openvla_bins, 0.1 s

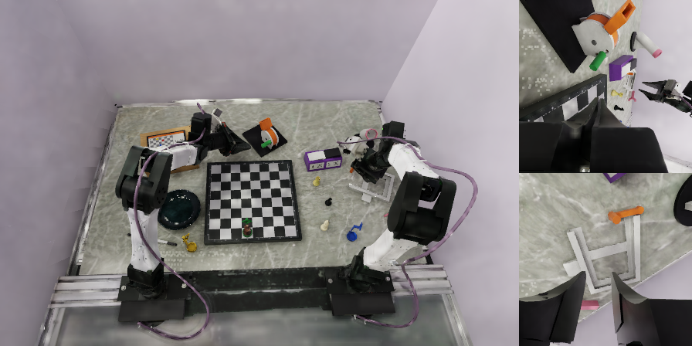R 377 4 1023, -17 18 97, 55 -80 24, 34. L -49 -100 1053, 74 -21 64, 50 -46 -73, 0. Camera 953, 2 -52 -86

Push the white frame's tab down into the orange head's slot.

136 131 127 125 126 125 100 128 128 128 128 128 128 1
